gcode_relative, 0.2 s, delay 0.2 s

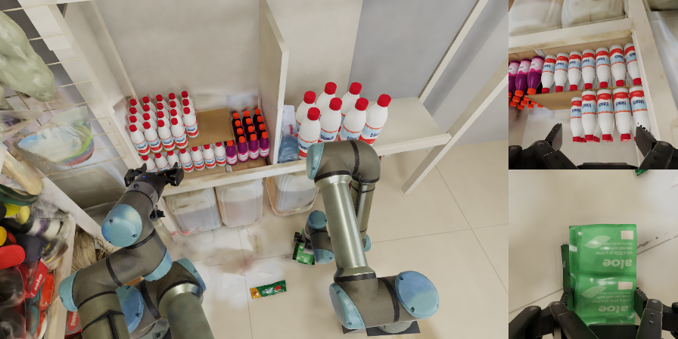R 332 -226 70, 0 0 -100, 33 94 0, 72. L 372 300 744, 85 -1 -52, 3 100 1, 87. Camera -131 47 1477, 54 -3 -84, -5 -100 0

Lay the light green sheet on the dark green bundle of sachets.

T1 G91 G1 X0.1 Y0.2 Z-6.3 A0.0 B0.0 C0.0 S48.2
